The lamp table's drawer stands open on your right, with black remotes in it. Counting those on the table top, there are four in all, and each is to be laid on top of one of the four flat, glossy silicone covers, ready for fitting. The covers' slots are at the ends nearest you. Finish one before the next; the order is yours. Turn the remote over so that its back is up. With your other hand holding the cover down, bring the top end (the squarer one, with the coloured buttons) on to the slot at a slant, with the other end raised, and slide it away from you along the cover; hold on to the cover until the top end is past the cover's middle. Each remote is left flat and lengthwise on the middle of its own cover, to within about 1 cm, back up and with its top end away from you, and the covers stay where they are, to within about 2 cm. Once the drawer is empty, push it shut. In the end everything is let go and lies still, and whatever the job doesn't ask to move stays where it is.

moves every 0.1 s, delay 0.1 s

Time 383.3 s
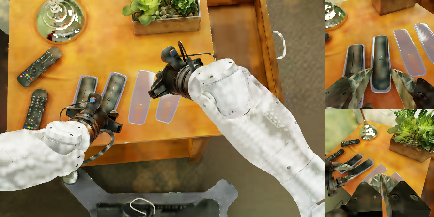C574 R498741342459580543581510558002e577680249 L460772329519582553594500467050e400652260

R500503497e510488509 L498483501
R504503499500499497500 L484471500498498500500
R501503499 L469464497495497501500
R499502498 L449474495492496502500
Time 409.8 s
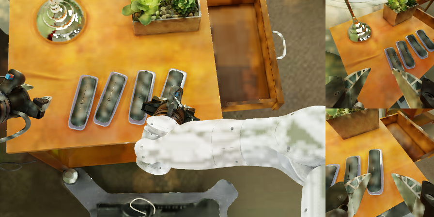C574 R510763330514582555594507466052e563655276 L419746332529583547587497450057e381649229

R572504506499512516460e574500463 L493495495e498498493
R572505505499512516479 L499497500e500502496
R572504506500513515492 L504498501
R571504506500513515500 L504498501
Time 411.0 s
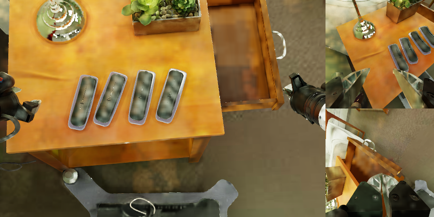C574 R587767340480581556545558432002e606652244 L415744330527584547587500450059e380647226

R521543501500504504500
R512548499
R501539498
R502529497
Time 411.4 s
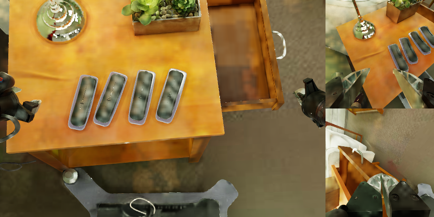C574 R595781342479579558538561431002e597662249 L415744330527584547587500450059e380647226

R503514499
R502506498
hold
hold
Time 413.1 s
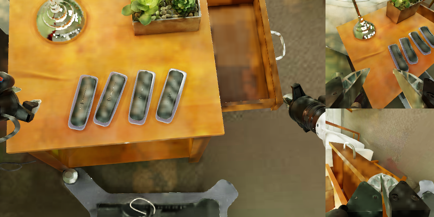C574 R587788340477579556533561428002e591669250 L415744331527584547587500450059e380647226

R440509492494505522500e479523496
R438510491493505523500e472526497
R439506494494507523500
R441505494494507521500
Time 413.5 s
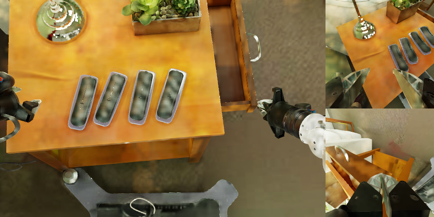C574 R566791337459575552509560421002e583675250 L415744331527584547587500450059e380647226

R447504494494504517500
R453505494495502513500
R461505496497502508500e481511498
R465504498498502506500e489509494
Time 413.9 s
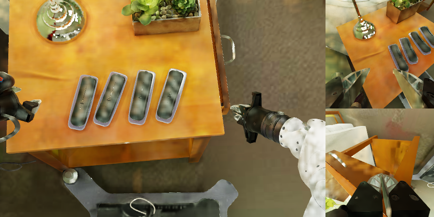C574 R547793334447569549493554416001e572681252 L415744331527584547587500450059e380647226

R471500501500502506500
R476500501500501504500
R481501500e498504494
R483501499
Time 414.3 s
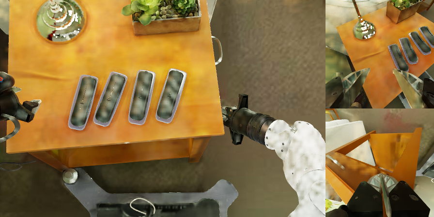C574 R539795334445568549490553416001e569683250 L415744331527584547587500450059e380647226

R487500500
R491499499
R501496497
R507493495
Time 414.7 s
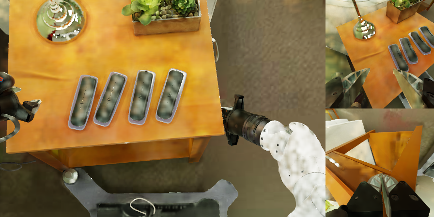C574 R536795334445567549489552415001e570684248 L415744331527584547587500450059e380647226

R523485489501500501540
R537479484501500500540
R538471478500500500530
R530464477500500500511e544486454
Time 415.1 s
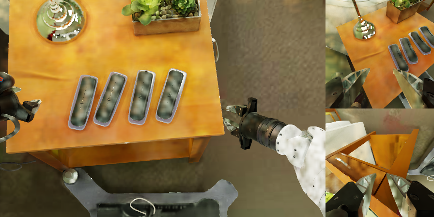C574 R544790330444567549489553416033e582682241 L415744331527584547587500450059e380647226

R517471482e527491462
R512478492
R504489498
R502496499
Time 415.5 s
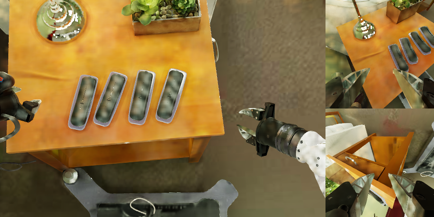C574 R553779323444567549489553416043e595678228 L415744331527584547587500450059e380647226

hold
hold
hold
hold
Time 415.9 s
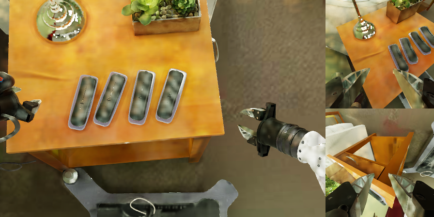C574 R553779323444567549489553416043e595677227 L415744331527584547587500450059e380647226

hold
hold
hold
hold
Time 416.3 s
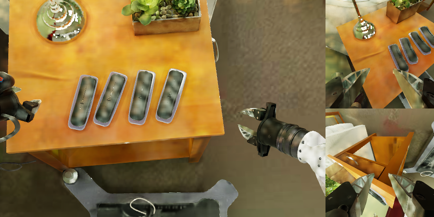C574 R553778323444567549489553416043e595677227 L415744331527584547587500450059e380647226

hold
hold
hold
hold
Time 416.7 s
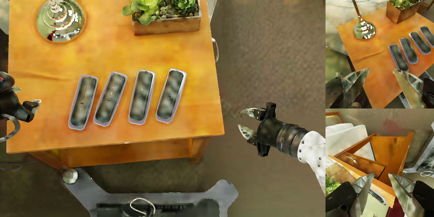C574 R553778323444567549489553416043e595677227 L415744331527584547587500450059e380647226

hold
hold
hold
hold
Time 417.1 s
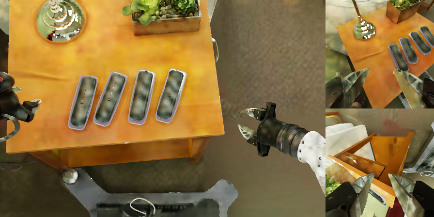C574 R553778323444567549489553416043e595677227 L415744331527584547587500450059e380647226

done
